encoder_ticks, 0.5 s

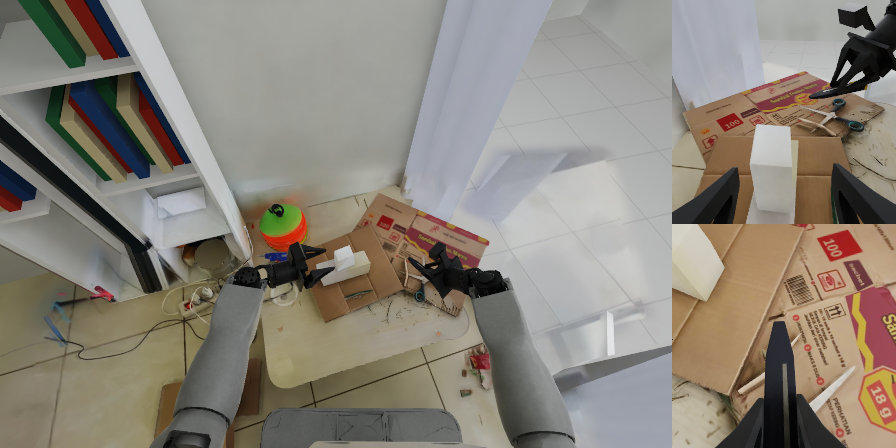R joints 3 -6 -3 73 26 -11 47, 533 -195 95, 51 50 -70, 69 -72 -1, 20. L joints 1 11 -6 -65 0 -19 62, 527 91 178, 38 -90 -20, -92 -39 0, 56. Torso joints -545. Base. Camera 161 60 990, 51 1 -86, 0 -100 0
2081,1981,2010,2875,2344,1919,2578,20,2063,2168,1976,1303,2053,1828,2750,56,-545,0,0,2048

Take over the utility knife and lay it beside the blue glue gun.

2100,1939,2149,2921,2390,2006,2712,6,2015,2264,1892,1141,1926,1958,2813,42,-545,0,0,2048
